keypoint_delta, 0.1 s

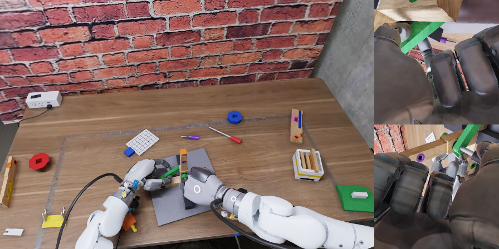R 30 729 374, 7 74 66, 83 33 -45, 32, tips -58 -145 231, -55 -184 231, -26 -147 132, -5 -150 127, 11 -158 120. L -58 824 467, 66 73 19, -23 -5 97, 10, tips -67 159 213, -67 176 214, -34 149 119, -14 153 120, 4 157 115. Camera 873, 0 76 65, 100 0 0

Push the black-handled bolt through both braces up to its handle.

R497514488489488509505485519t500500500i500500500m500500500r500500500 L500500500502500491498499509t500500500m500500500l500500500
